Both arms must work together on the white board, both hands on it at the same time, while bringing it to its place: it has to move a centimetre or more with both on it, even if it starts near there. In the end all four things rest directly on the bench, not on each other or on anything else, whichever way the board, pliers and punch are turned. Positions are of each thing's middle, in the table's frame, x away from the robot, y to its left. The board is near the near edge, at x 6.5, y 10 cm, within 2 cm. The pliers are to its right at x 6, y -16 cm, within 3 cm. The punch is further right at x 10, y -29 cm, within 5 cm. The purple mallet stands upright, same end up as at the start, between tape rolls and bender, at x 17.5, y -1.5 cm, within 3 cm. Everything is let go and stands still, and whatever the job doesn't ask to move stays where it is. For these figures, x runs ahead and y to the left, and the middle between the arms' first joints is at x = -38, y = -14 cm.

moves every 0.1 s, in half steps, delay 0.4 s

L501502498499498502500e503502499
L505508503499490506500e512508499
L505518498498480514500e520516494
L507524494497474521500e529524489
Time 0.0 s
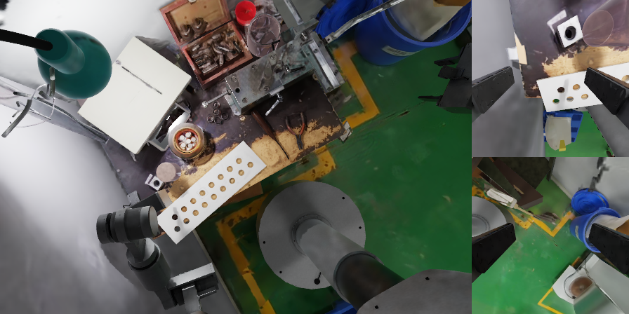C588 R633723310486597520537486592094e684710282 L436738222500600501587500549094e458711170

L510526494500468524500e536528484
L512526493504464529500e542532480
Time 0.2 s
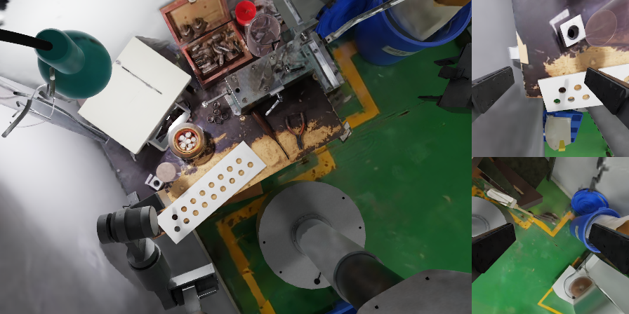C588 R633723310486597520537486592094e684710282 L435739221497600499585503553094e459712170

L519522491507460532500e550534477
L523514493512460535500e553534476
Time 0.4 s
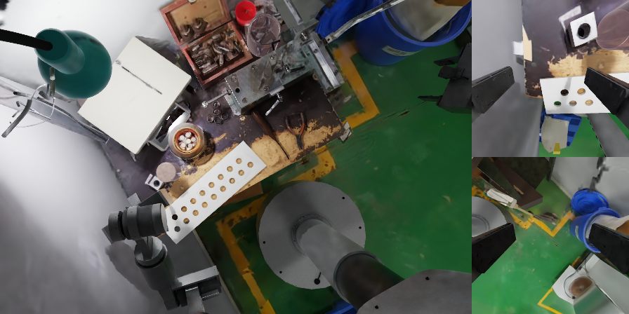C588 R633723310486597520537486592094e684710282 L435742220489599496578511561094e461714168

L529508496520462534500e555534473
L534500498525464532500e556530471
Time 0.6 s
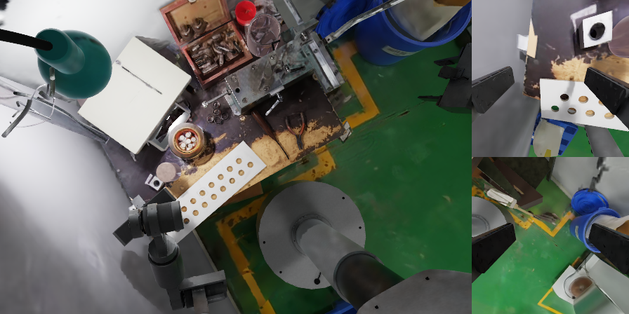C588 R633723310486597520537486592094e684710282 L435745218478597495567519572094e466717166

L538492498527466526500e555526473
L540486499529470523500e551522475
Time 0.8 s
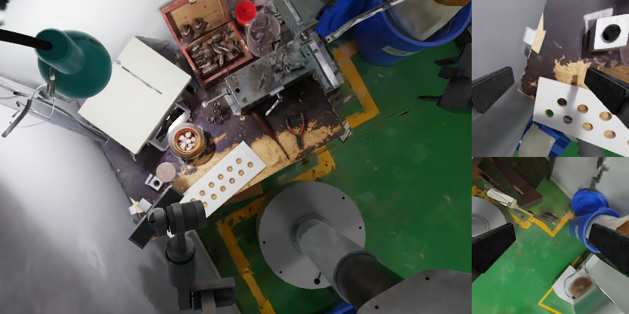C588 R633723310486597520537486592094e684710282 L437746217465594494551524583094e471721163

L537484502528476520500e547520476
L532484502526480515500e541516479
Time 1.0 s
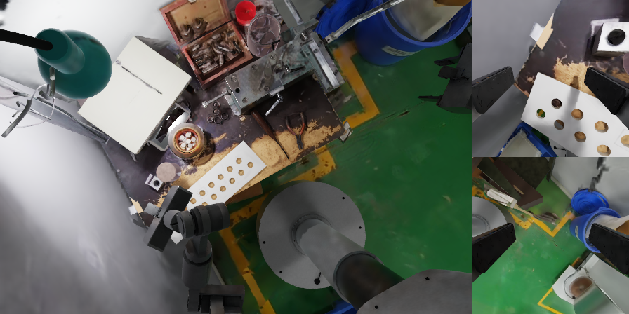C588 R633723310486597520537486592094e684710282 L440747216454589496535522591094e476724160

L528486502522486510500e529510485
L519492502514494504500e518506491
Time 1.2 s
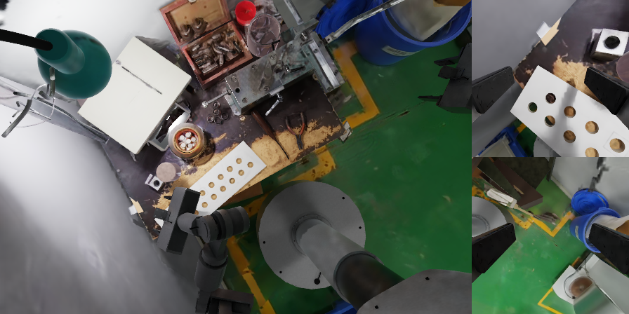C588 R633723310486597520537486592094e684710282 L443745215446584499522515596094e482727157

L511498505e509502500
L506498505
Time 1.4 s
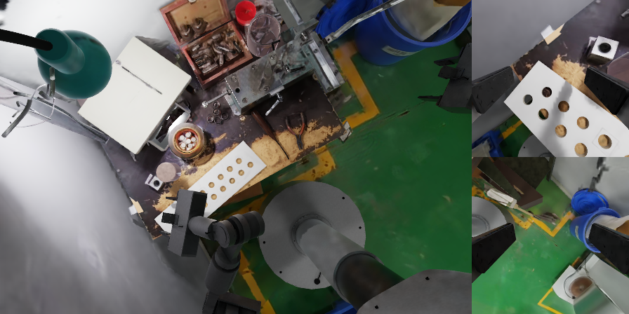C588 R633723310486597520537486592094e684710282 L446743215440580502513507599094e486728155

L506498507
L506498507
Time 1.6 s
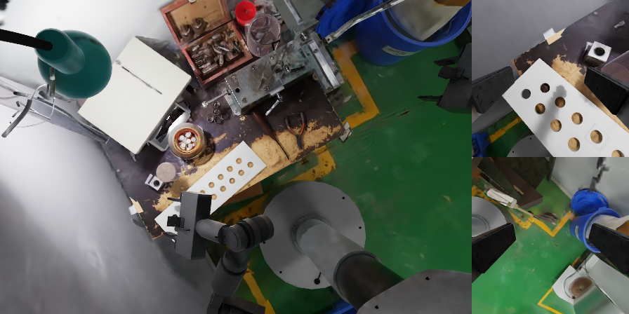C588 R633723310486597520537486592094e684710282 L448743215438578505510502599094e487729153

L506498505
L503500504
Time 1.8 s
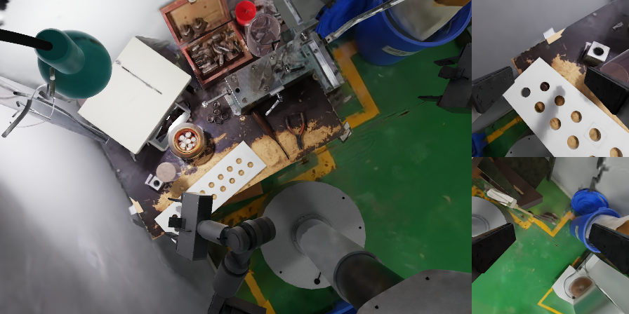C588 R633723310486597520537486592094e684710282 L448743215438578505510502599094e488729153

hold
hold
hold
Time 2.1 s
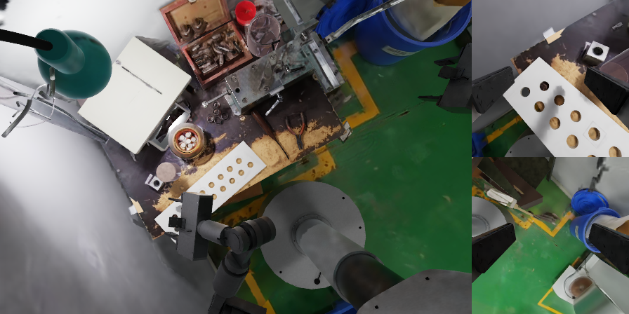C588 R633723310486597520537486592094e684710282 L448742215438578505510501599094e488729153

R479506497e490504498
R427522486499498506500e461514488
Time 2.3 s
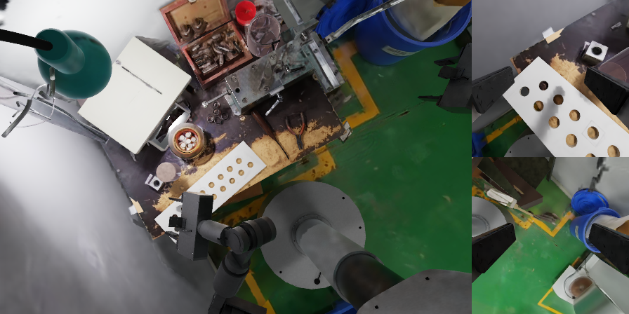C588 R633723310486597520537486592094e684710282 L449742215438578506510501599094e488729153

R358538469498496514500e427526472
R300548441498494519500e395532460
R257548406498490523500e375532446
R236540370499486526500e364526432
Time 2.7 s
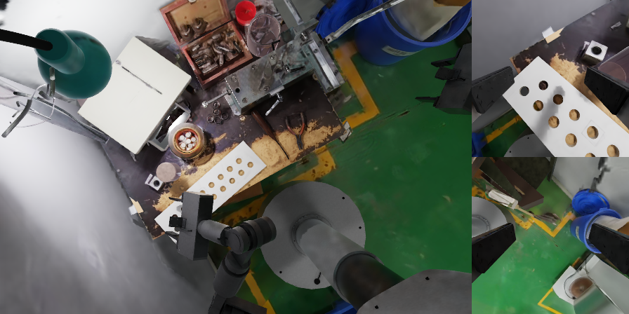C588 R626725309484597520537487592094e679712281 L449742215438578506510501599094e488729153

R234524337502484528500e364516423
R248504313503484530500e371506417
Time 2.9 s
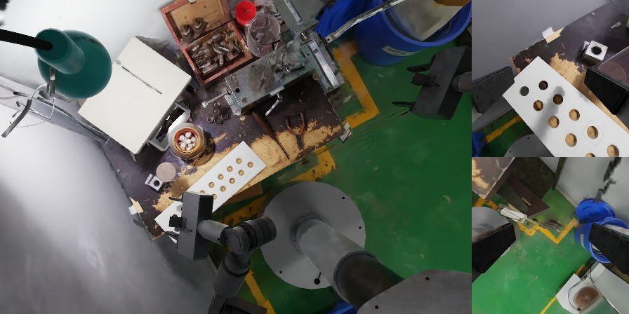C588 R605731304477595519536490593094e669715277 L449742215438578506510501599094e488729153

R279486303503482532500e385498415
R322474315502482529500e406492423
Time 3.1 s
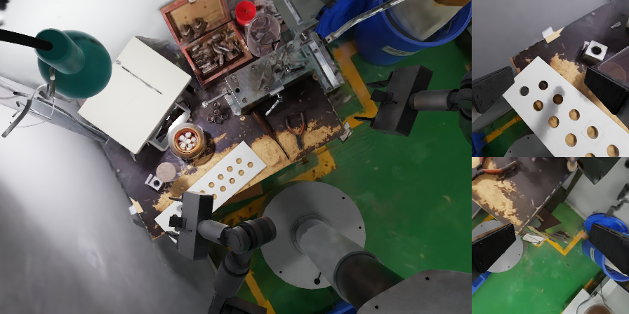C588 R576736290467593517533494594094e655718270 L449742215438578506510501599094e488729153

R375472348501486522500e429490440
R429480407501492512500e457492464
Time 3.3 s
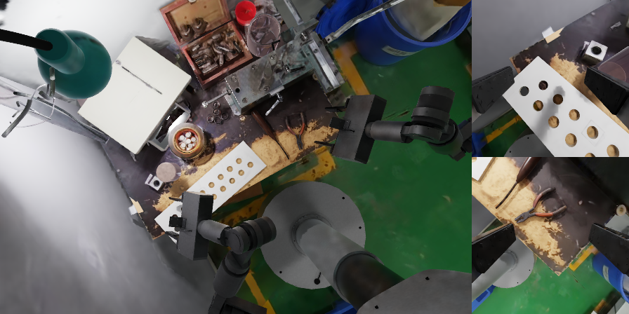C588 R549737270455588516529497596094e642719261 L449742215438578506510501599094e488729153

R474492466e484496486
R494498493
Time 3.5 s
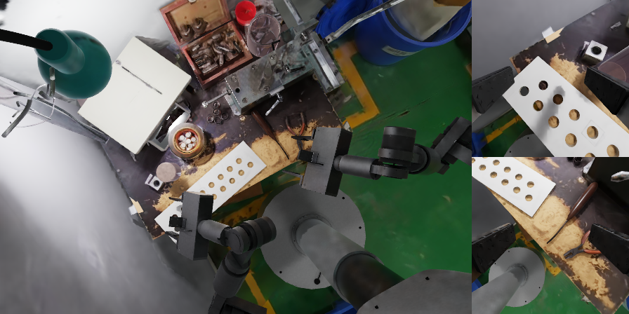C588 R528734250445582513522499597094e632718253 L449742215438578506510501599094e488729153

R500500500
hold
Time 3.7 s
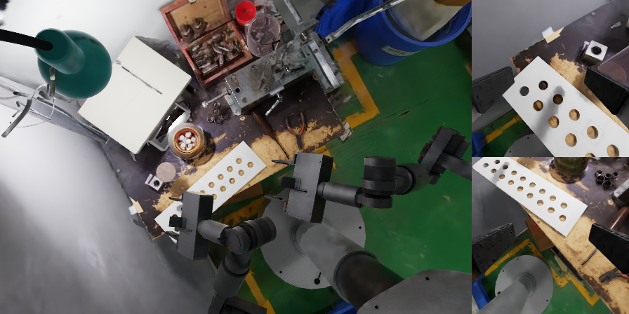C588 R520732239440579511519500598094e627717249 L449742215438578506510501599094e488729153

hold
R489506508e503500504
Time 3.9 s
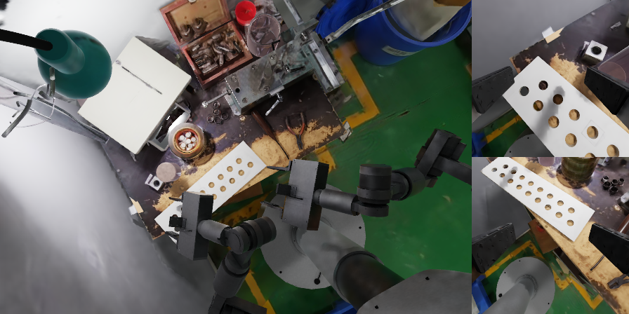C588 R520731238440579512519500598094e625717248 L449742215438578506510501599094e488729153

R468522527e498496510
R446542550500498500500e496490518
R435554569e493486523
R438556575e492486523
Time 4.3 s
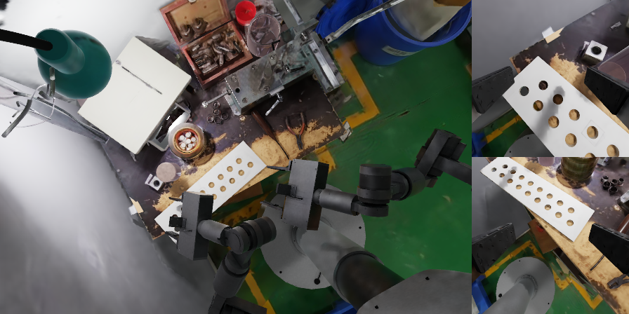C588 R519732239440579512519500598094e625717248 L449742215438578506510501599094e488729153

R452548570e491488518
R472530546499502502500e497492512
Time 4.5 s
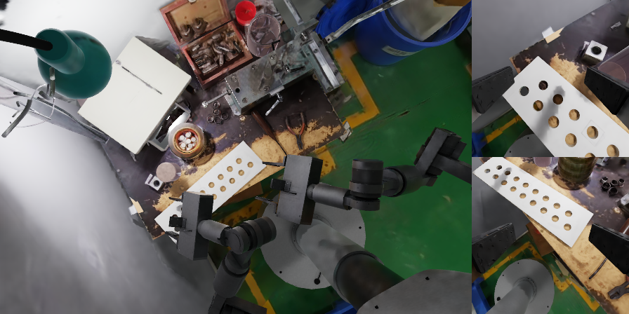C588 R513736244440579512519500598094e624716250 L449742215438578506510501599094e488729153

R490510517e499498506
hold
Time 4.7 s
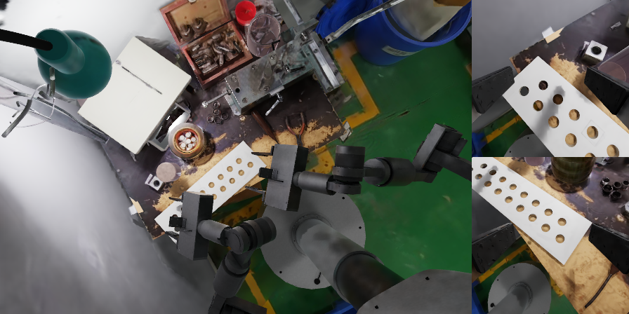C588 R506743253440579511518500598094e623714252 L449742215438578506510501599094e488729153

hold
hold
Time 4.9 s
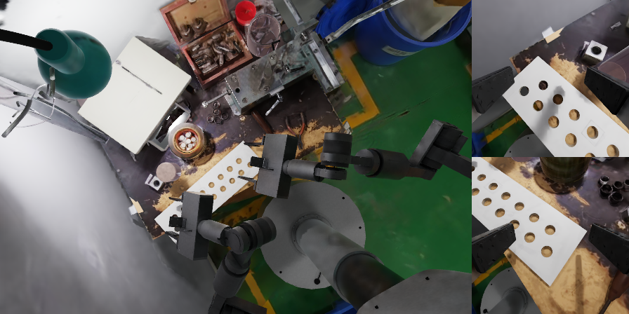C588 R503747258440579512519500598094e623713253 L449742215438578506510501599094e488729153

hold
R500504500500500500475 L503506499500498500475
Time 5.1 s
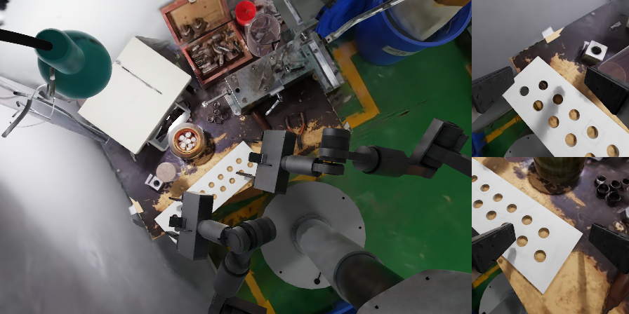C588 R502747259440579512519500598094e623713254 L449742215438578506510501599094e488729153

R499510497501500498475 L503516499500498500475
R499512497501500498467 L503520499500500500468
R499510497500500500473 L504518497498500499473
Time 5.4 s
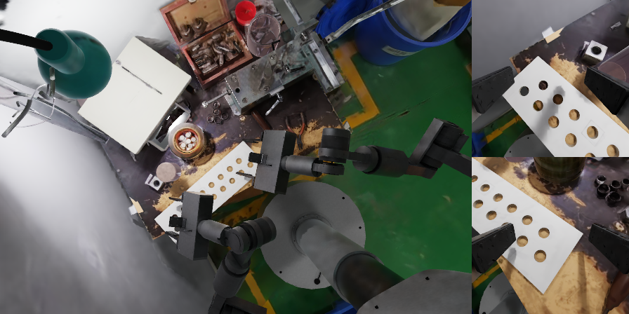C588 R502747259440579512519500598094e623713254 L449742215438578506510501599094e488729153

R499510497502500501467e505498513 L505518498498500499467
R501510498502500501472e505496518 L504520500500500500473
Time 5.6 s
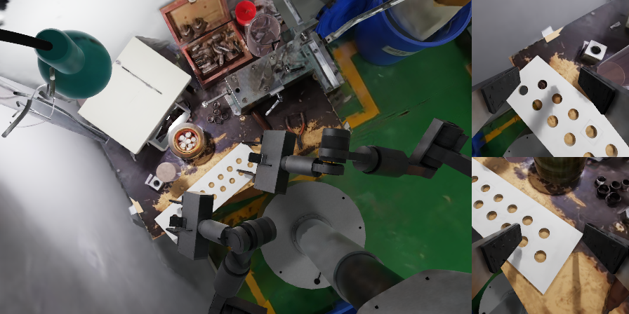C588 R502748259440579512519500598072e623713254 L449744216438578506510500600071e489730152

R502510501500500500471 L503520499500500500472
R500510500500500500477 L501518498500500500478e492502489
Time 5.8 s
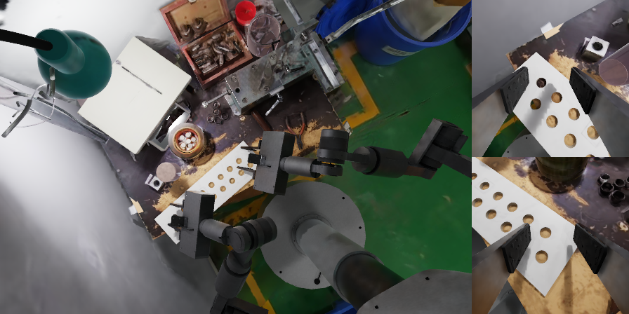C588 R502748258440579512519500598048e623713254 L450746216438579506510501600047e490730151

R500510500 L501516498e489502490
R500508500 L501514498
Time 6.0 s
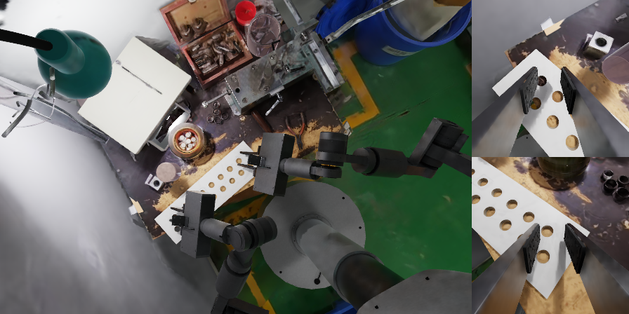C588 R502750258440579512519499598023e624713255 L450748216439579506510500600022e490730150

R500506500 L500510500
R500506500e499494515 L500508500
